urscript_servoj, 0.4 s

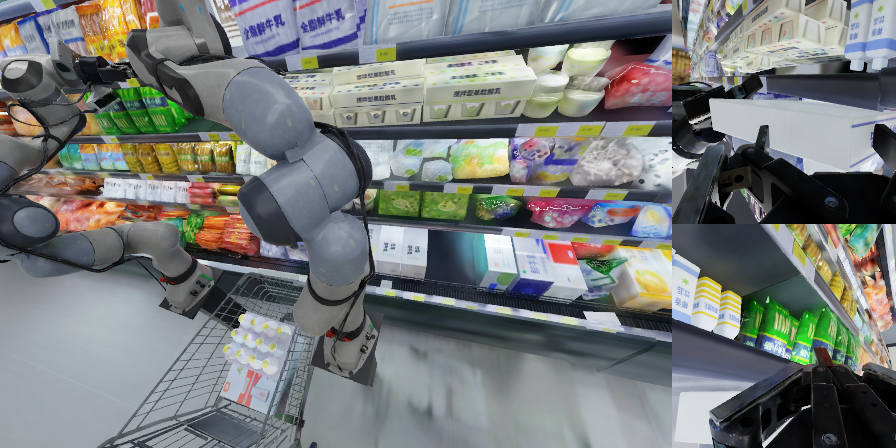R joints 70 -15 -15 -96 7 133 -12, 364 153 212, 33 71 -62, -90 43 1, 0. L joints 16 -47 8 -125 -69 96 69, 366 295 248, 51 -83 -23, 83 55 -13, 88. Camera -230 -561 442, 55 34 -76, 33 -93 -18
servoj([1.2263, -0.2560, -0.2616, -1.6822, 0.1151, 2.3289, -0.2143]) # right
rq_move(254) # right
servoj([0.2720, -0.8254, 0.1471, -2.1756, -1.2074, 1.6795, 1.1968]) # left
rq_move(0) # left

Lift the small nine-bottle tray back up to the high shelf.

servoj([1.2374, -0.1647, -0.3041, -1.6073, 0.1800, 2.3622, -0.2731]) # right
rq_move(255) # right
servoj([0.2325, -0.7265, 0.1391, -2.1125, -1.2504, 1.6948, 1.2547]) # left
